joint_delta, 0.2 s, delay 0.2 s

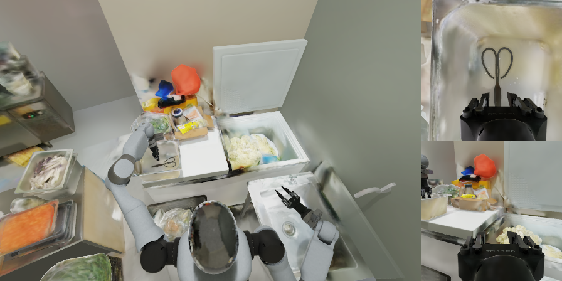R joints -111 67 93 115 40 -15 -69, 299 -423 159, 87 47 -16, 47 -88 -1, 45. L joints 135 58 -70 -50 -44 18 76, 627 339 97, 1 -2 -100, -98 -18 -1, 37. Camera -106 7 1183, 62 -4 -78, -8 -100 -1

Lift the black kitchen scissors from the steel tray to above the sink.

R500500500500500500500499 L551504499495495512447501
